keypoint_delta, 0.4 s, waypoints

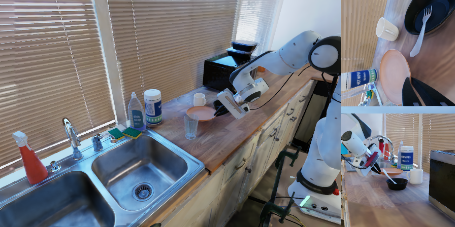R 279 620 991, -67 72 19, 69 70 -20, 5. Camera 878, -1 52 85, 100 1 0

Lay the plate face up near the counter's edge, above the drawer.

R522426544503503499496496501
